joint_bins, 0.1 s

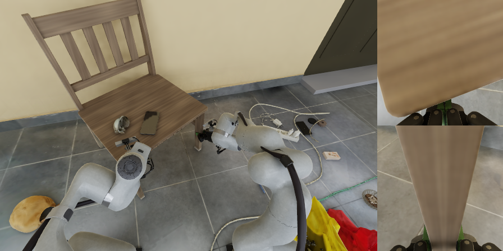R joints -17 23 32 -116 119 161 -145, 683 -109 187, 66 57 -49, 65 -76 0, 30. L joints -14 -63 -12 -161 13 122 -50, 332 224 384, 51 20 -84, 40 -91 3, 2. Camera -103 10 1146, 66 -4 -75, -3 -100 2

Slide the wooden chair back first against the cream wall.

129 127 128 127 130 128 127 1 129 127 131 127 129 128 130 5
